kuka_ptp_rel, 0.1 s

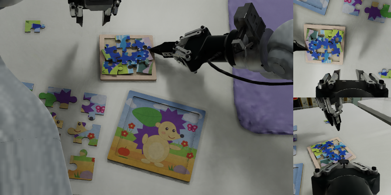R joints -2 59 -51 71 53 -17 -21, 627 48 13, 39 73 -57, 88 -47 0, 0. L joints -46 -77 121 -60 8 -36 26, 668 168 43, 22 1 -98, -8 100 -1, 39. Camera 6 195 851, 52 -13 -85, -7 -99 11

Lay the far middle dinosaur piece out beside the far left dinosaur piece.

L: PTP_REL {A1 0.77, A2 0.10, A3 -2.22, A4 0.15, A5 0.01, A6 0.14, A7 1.98}
L: GRIP(38.2)
